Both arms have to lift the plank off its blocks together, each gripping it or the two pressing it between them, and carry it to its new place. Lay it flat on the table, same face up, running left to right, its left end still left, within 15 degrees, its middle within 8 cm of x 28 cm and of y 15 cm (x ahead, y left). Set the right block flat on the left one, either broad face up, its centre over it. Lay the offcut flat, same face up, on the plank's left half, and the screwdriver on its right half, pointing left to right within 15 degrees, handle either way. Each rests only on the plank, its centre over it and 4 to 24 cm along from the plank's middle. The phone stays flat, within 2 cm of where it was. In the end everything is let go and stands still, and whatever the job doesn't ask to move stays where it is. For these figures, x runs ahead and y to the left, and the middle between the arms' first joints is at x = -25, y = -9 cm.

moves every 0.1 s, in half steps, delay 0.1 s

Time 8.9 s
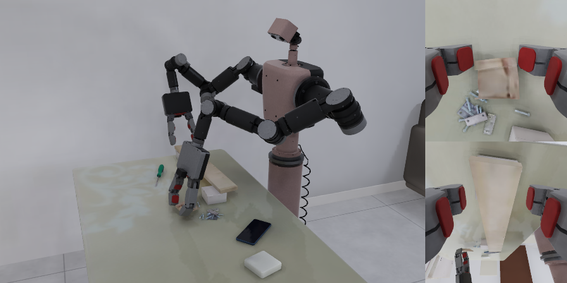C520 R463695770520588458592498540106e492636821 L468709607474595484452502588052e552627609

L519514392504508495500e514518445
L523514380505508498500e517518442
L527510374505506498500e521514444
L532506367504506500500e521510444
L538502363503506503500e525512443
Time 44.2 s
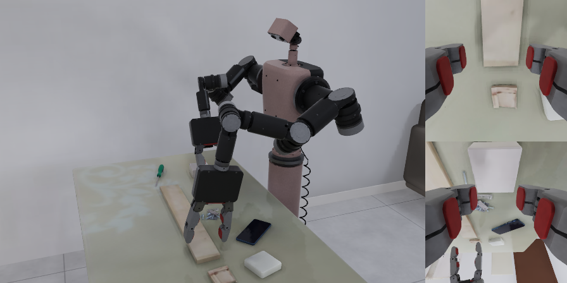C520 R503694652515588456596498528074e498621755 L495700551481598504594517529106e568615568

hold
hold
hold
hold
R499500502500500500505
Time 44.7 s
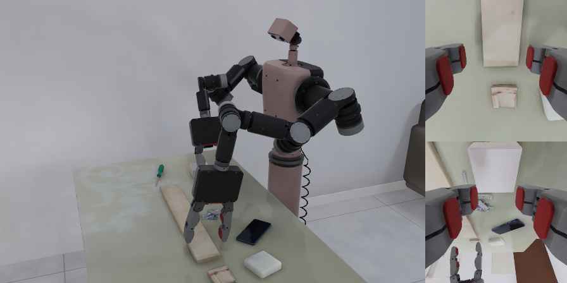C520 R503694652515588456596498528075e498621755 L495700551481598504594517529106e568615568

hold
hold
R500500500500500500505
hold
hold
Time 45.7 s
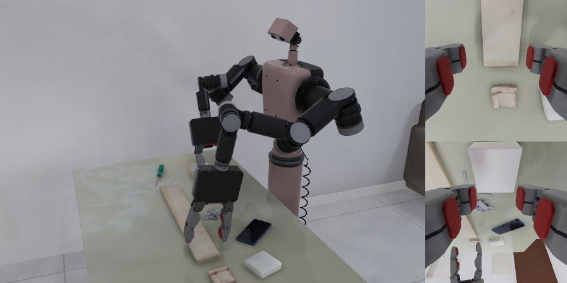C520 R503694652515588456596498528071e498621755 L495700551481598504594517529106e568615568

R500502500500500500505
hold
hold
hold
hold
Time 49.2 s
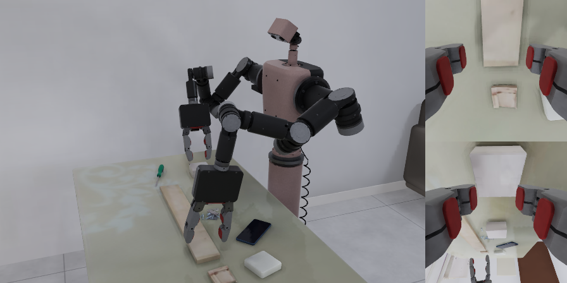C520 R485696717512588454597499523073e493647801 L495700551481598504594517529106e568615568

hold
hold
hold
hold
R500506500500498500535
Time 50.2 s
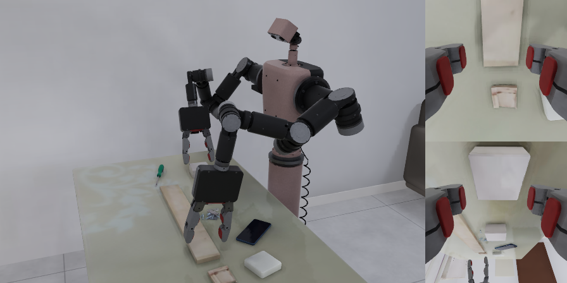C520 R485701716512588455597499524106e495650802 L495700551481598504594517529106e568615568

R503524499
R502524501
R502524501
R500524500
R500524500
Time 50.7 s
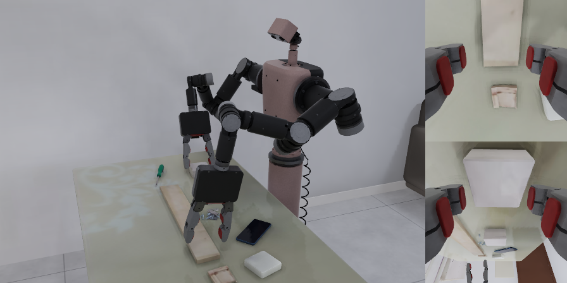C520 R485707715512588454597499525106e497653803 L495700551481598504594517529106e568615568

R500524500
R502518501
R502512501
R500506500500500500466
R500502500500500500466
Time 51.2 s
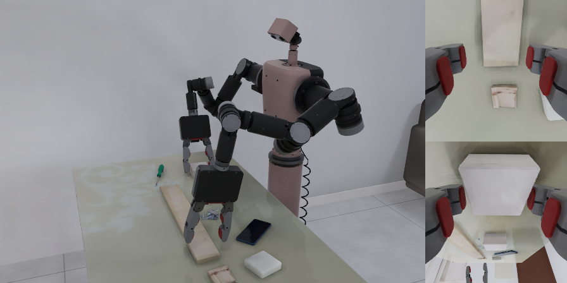C520 R485711715513588454597499524082e499655803 L495700551481598504594517529106e568615568

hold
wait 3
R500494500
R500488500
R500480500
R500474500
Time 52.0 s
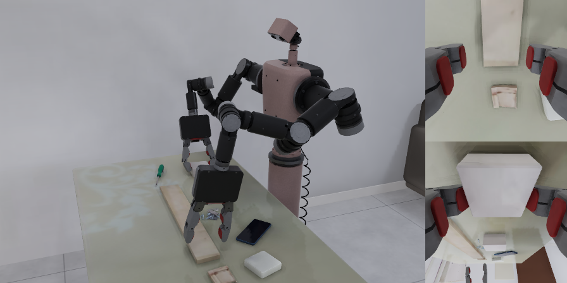C520 R485710716513588455597498525079e498654803 L495700551481598504594517529106e568615568

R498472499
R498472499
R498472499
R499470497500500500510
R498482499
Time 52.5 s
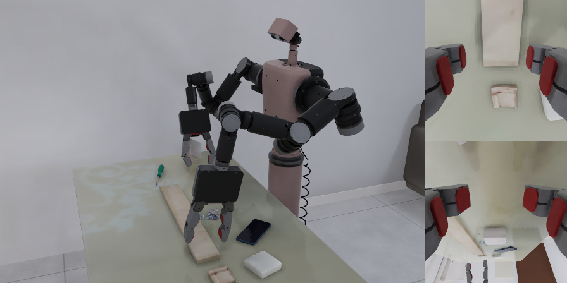C520 R485702716513588455597498525075e495651802 L495700551481598504594517529106e568615568

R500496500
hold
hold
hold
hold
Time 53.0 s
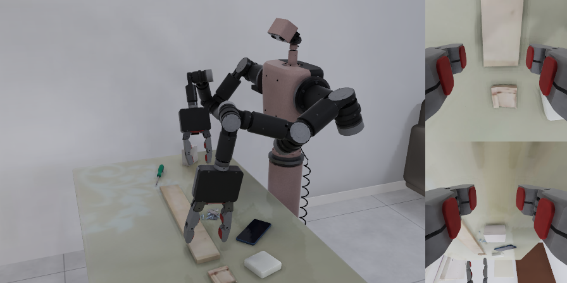C520 R485701716513588455597499525069e495649801 L495700551481598504594517529106e568615568

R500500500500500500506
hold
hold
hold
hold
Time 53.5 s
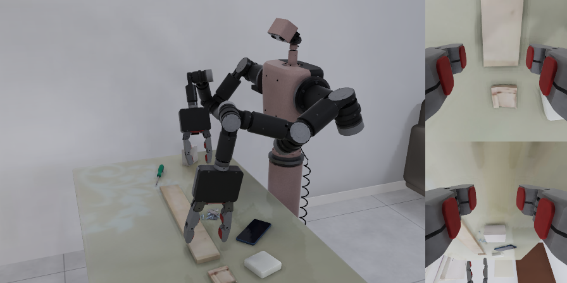C520 R485701716513588455597499525069e495649801 L495700551481598504594517529106e568615568

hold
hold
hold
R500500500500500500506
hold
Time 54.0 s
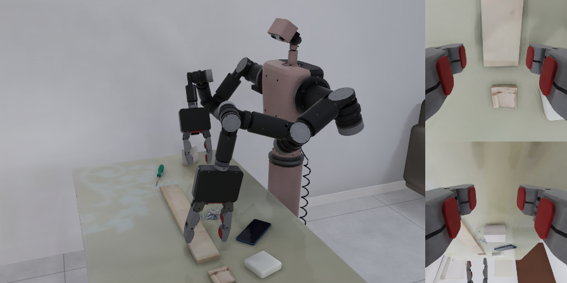C520 R485701716513588455597499525071e495649801 L495700551481598504594517529106e568615568

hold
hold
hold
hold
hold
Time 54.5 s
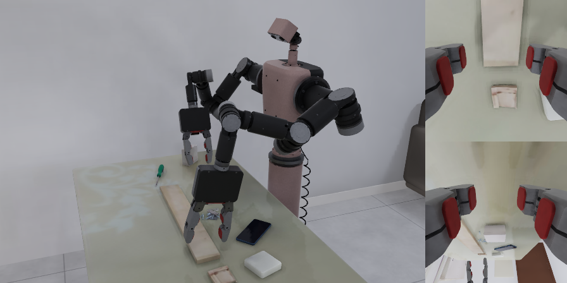C520 R485701716513588455597499525073e495649801 L495700551481598504594517529106e568615568

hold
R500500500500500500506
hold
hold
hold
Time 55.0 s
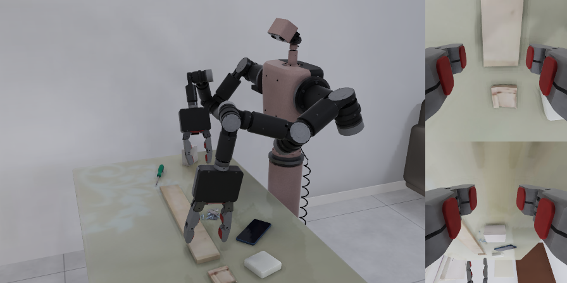C520 R485701716513588455597499525073e495649801 L495700551481598504594517529106e568615568

hold
hold
hold
hold
R500500500500500500506
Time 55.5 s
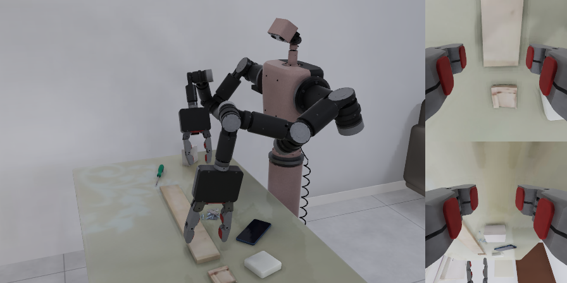C520 R485701716513588455597499525074e495649801 L495700551481598504594517529106e568615568

hold
hold
hold
hold
hold
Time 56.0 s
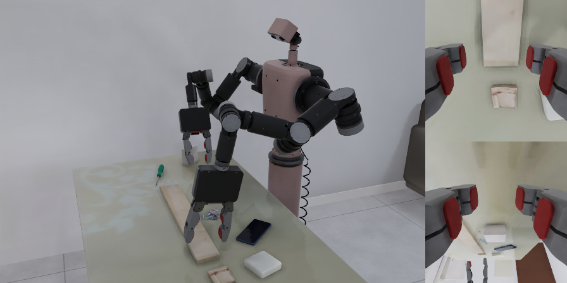C520 R485701716513588455597499525075e495649801 L495700551481598504594517529106e568615568

hold
hold
R500500500500500500506
hold
hold
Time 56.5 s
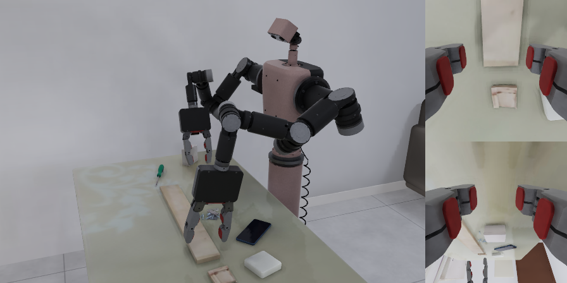C520 R485701716513588455597499525071e495649801 L495700551481598504594517529106e568615568

hold
hold
hold
hold
hold
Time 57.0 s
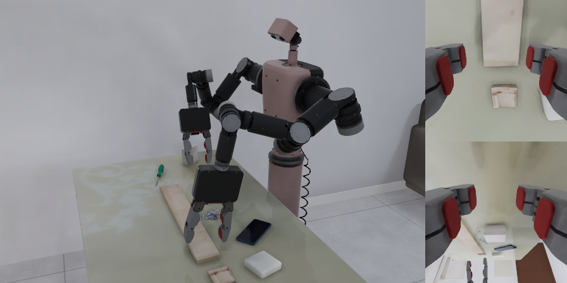C520 R485701716513588455597499525068e495649801 L495700551481598504594517529106e568615568

R500500500500500500505
hold
hold
R500500500500500500505
hold
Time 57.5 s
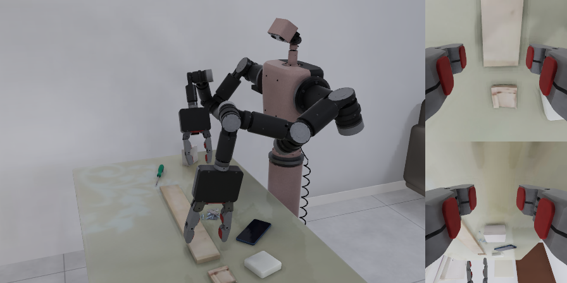C520 R485701716513588455597499525070e495649801 L495700551481598504594517529106e568615568

hold
hold
hold
R500500500500500500506
hold
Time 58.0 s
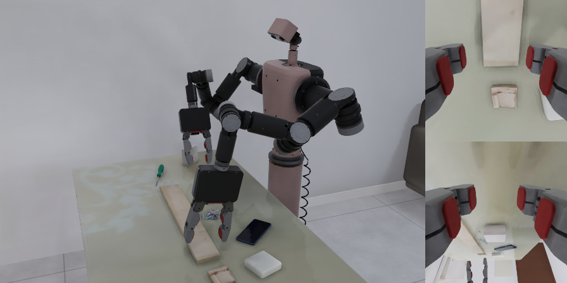C520 R485701716513588455597499525072e495649801 L495700551481598504594517529106e568615568

hold
hold
hold
hold
hold
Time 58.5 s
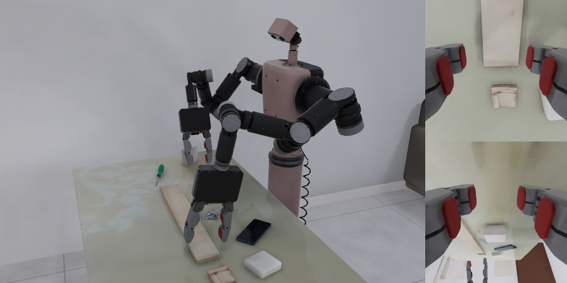C520 R485701716513588455597499525073e495649801 L495700551481598504594517529106e568615568

hold
R500500500500500500506
hold
hold
hold
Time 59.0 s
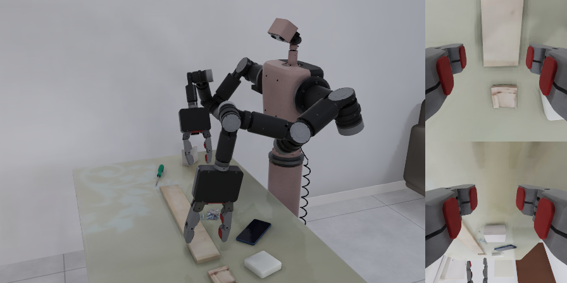C520 R485701716513588455597499525074e495649801 L495700551481598504594517529106e568615568

hold
hold
hold
hold
R500500500500500500506
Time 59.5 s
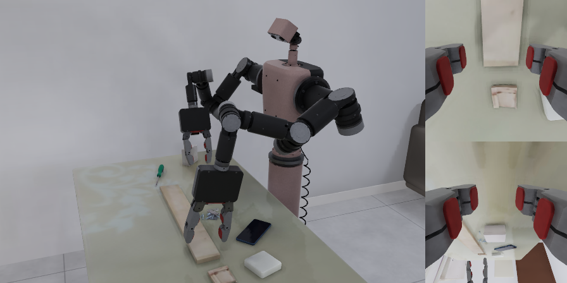C520 R485701716513588455597499525075e495649801 L495700551481598504594517529106e568615568

hold
hold
hold
hold
hold
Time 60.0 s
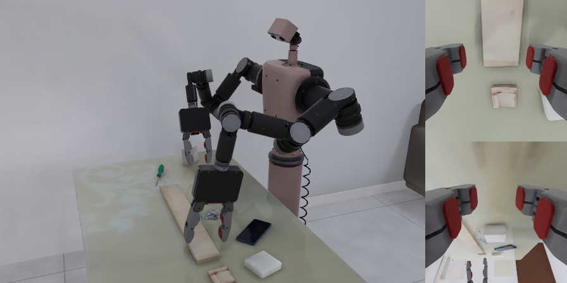C520 R485701716513588455597499525074e495649801 L495700551481598504594517529106e568615568

hold
hold
R500500500500500500505
hold
hold
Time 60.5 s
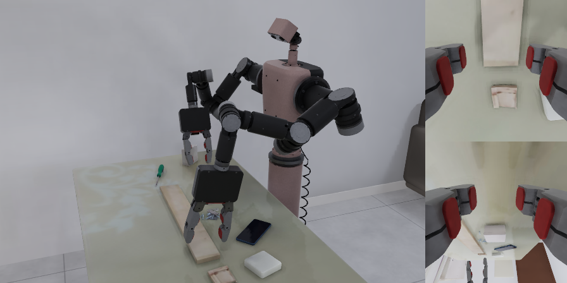C520 R485701716513588455597499525070e495649801 L495700551481598504594517529106e568615568

R500500500500500500505
hold
hold
hold
hold
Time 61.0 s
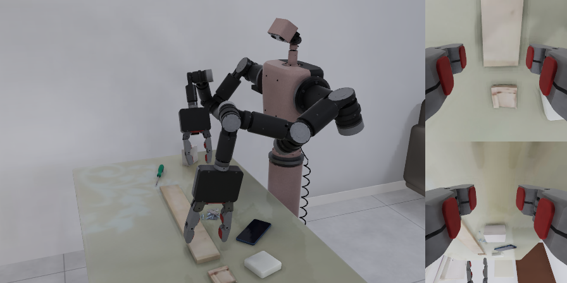C520 R485701716513588455597499525069e495649801 L495700551481598504594517529106e568615568

R500500500500500500505
hold
hold
R501500498500500500505
hold
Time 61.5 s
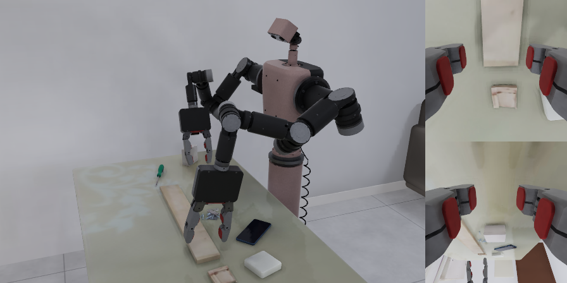C520 R485701716513588455597499525070e495649801 L495700551481598504594517529106e568615568

hold
hold
hold
R500500500500500500505
hold
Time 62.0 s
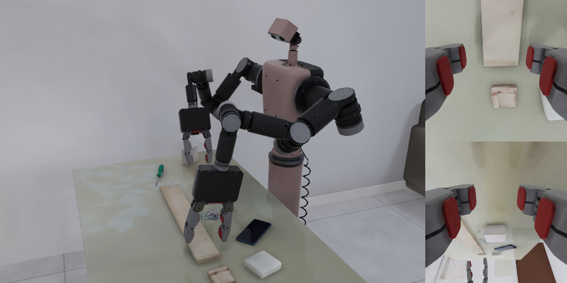C520 R485701716513588455597499525072e495649801 L495700551481598504594517529106e568615568

hold
R500500500500500500505
hold
hold
hold
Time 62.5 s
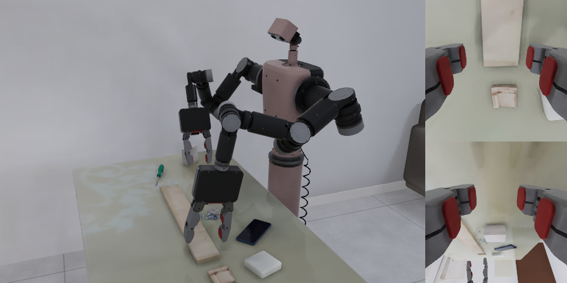C520 R485701716513588455597499525073e495649801 L495700551481598504594517529106e568615568

hold
R500500500500500500506
hold
hold
hold
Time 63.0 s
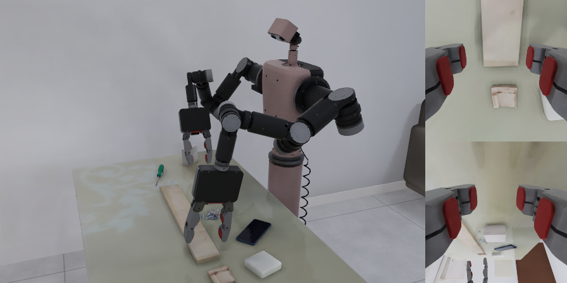C520 R485701716513588455597499525074e495649801 L495700551481598504594517529106e568615568

hold
hold
hold
hold
R500500500500500500505
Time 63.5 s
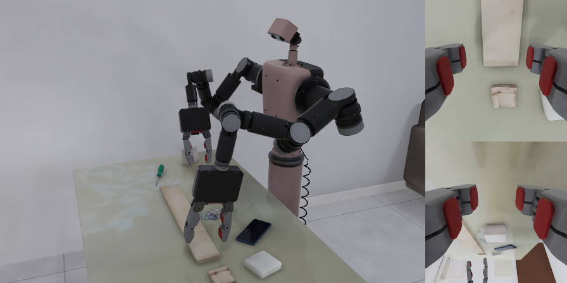C520 R485701716513588455597499525075e495649801 L495700551481598504594517529106e568615568

hold
hold
R500500500500500500505
hold
hold
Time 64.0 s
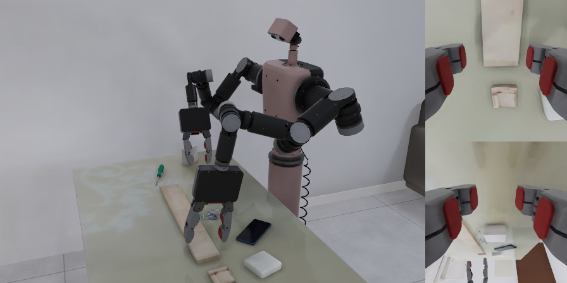C520 R485701716513588455597499525074e495649801 L495700551481598504594517529106e568615568

hold
hold
R500500500500500500506
hold
hold
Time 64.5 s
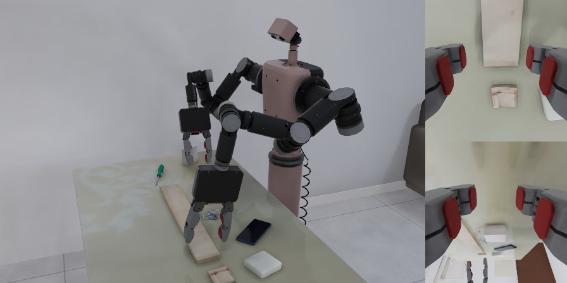C520 R485701716513588455597499525070e495649801 L495700551481598504594517529106e568615568

R500500500500500500505
hold
hold
hold
hold
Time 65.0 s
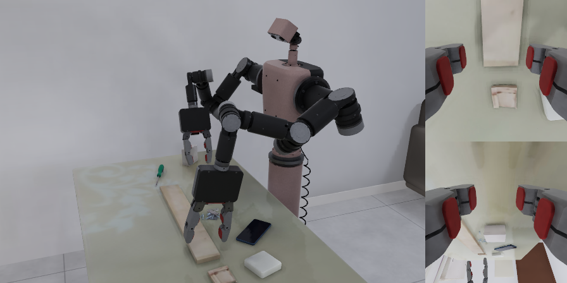C520 R485701716513588455597499525068e495649801 L495700551481598504594517529106e568615568

R500500500500500500506
hold
hold
hold
hold
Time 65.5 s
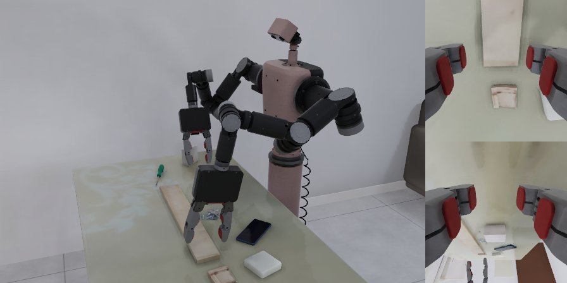C520 R485701716513588455597499525069e495649801 L495700551481598504594517529106e568615568

hold
hold
hold
R500500500500500500506
hold
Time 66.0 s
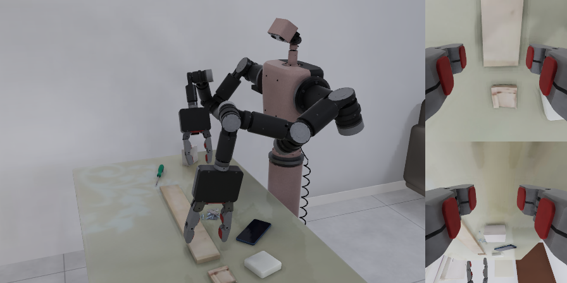C520 R485701716513588455597499525071e495649801 L495700551481598504594517529106e568615568

hold
hold
hold
hold
hold
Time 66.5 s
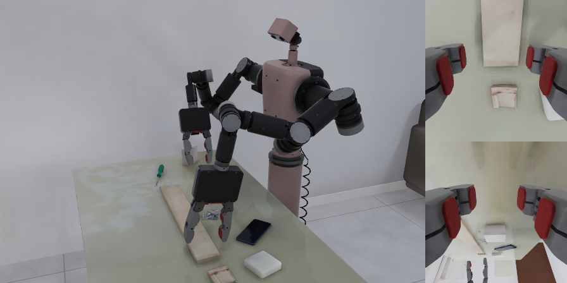C520 R485701716513588455597499525072e495649801 L495700551481598504594517529106e568615568

hold
R500500500500500500506
hold
hold
hold
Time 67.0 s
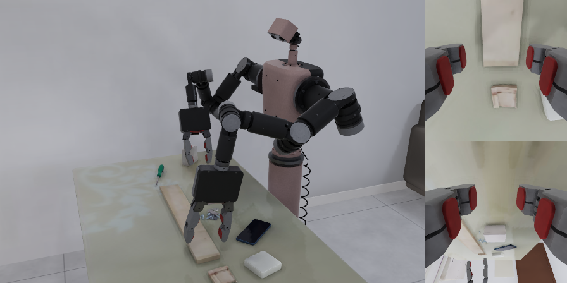C520 R485701716513588455597499525074e495649801 L495700551481598504594517529106e568615568

hold
hold
hold
hold
R500500500500500500506
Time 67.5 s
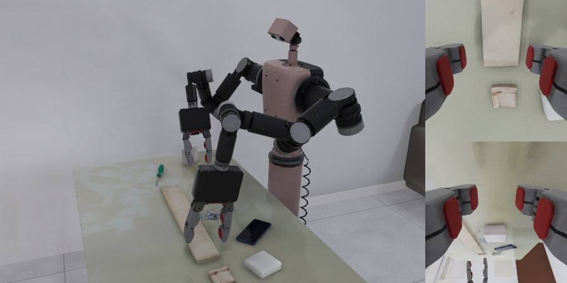C520 R485701716513588455597499525075e495649801 L495700551481598504594517529106e568615568

hold
hold
hold
hold
hold
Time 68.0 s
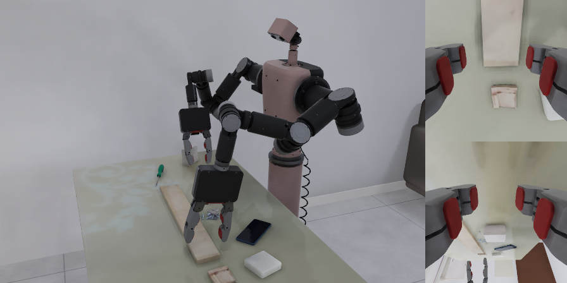C520 R485701716513588455597499525075e495649801 L495700551481598504594517529106e568615568

hold
hold
R500500500500500500506
hold
hold
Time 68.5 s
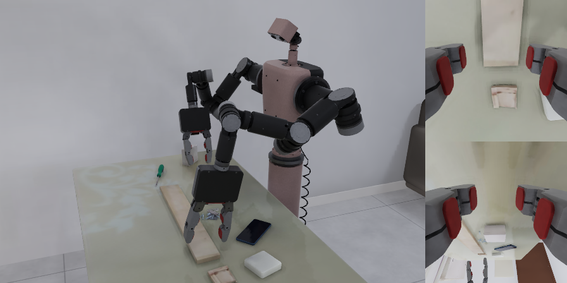C520 R485701716513588455597499525074e495649801 L495700551481598504594517529106e568615568

hold
hold
hold
hold
hold
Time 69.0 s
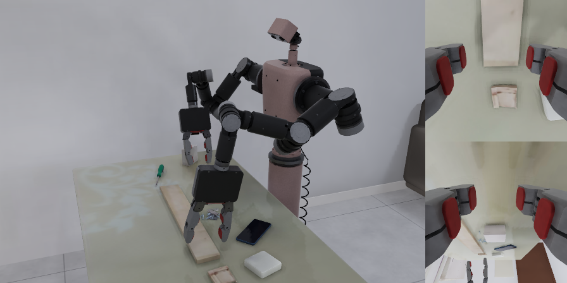C520 R485701716513588455597499525069e495649801 L495700551481598504594517529106e568615568

R500500500500500500506
hold
hold
hold
hold
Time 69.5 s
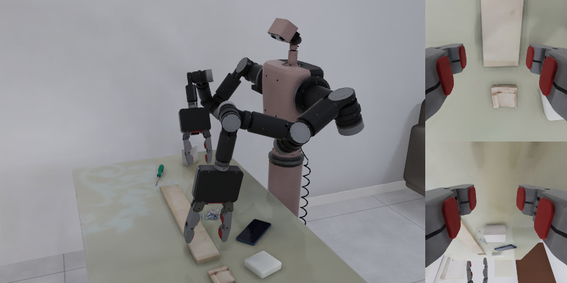C520 R485701716513588455597499525069e495649801 L495700551481598504594517529106e568615568

hold
hold
hold
R500500500500500500506
hold
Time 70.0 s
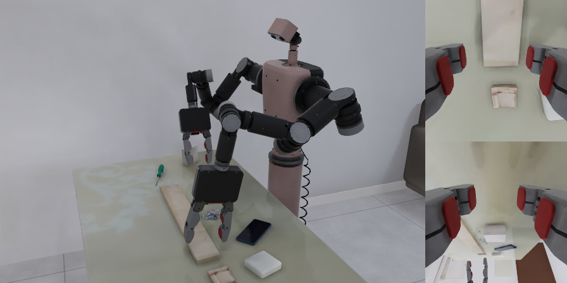C520 R485701716513588455597499525071e495649801 L495700551481598504594517529106e568615568

hold
R500494500500500500537
R500490500500500500533
R500484500500500500512
R498480499
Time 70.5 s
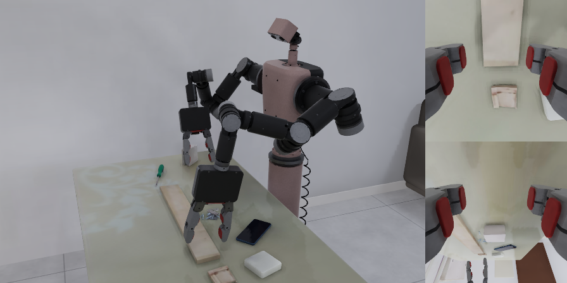C520 R485700716513589455597498525106e494649801 L495700551481598504594517529106e568615568

R498486499
R500496500
hold
hold
R494498498e501500498
R476490495498502506500e503502492
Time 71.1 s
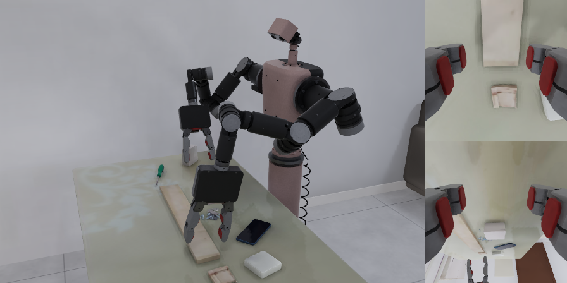C520 R485698716513588455597498525106e494648800 L495700551481598504594517529106e568615568

R452480491493506512500e505508487
R431470490491508518500e508510479
R415462492492512523500e508510471
R402454500491516524500e512510466
R398450511489520524500e514512461
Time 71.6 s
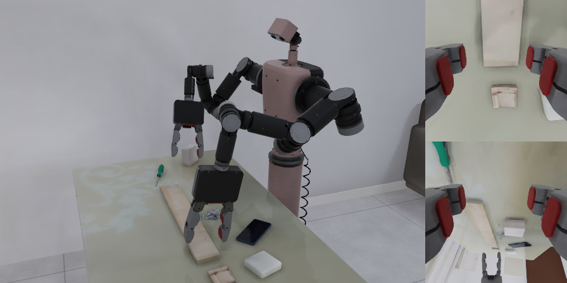C520 R465689715493586449597517515106e496649794 L495700551481598504594517529106e568615568

R399452525491526520500e518512458
R406458542492530516500e520508452
R417468557493532512500e523508449
R436482570495534507500e523506449
R460498579496536499500e526504448
